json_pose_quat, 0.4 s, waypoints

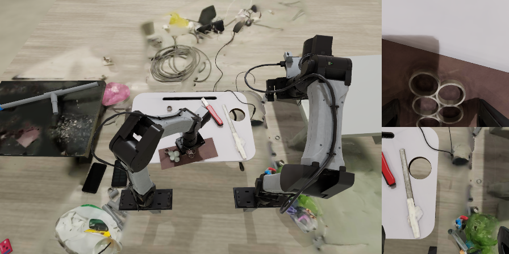R 278 -270 311, 47 0 -88, 2 -100 1, 98. L 211 48 20, -1 0 -100, 47 -88 -1, 65. Camera -158 33 848, 50 1 -86, -2 -100 -2
{"right": {"position": [0.278, -0.270, 0.311], "rotation": [0.004, 0.970, 0.012, 0.241], "gripper": 0.098}, "left": {"position": [0.211, 0.048, 0.020], "rotation": [0.004, -0.970, -0.243, 0.006], "gripper": 0.065}}

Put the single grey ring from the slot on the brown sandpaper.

{"left": {"position": [0.215, 0.047, 0.041], "rotation": [0.005, -0.968, -0.250, 0.007]}}
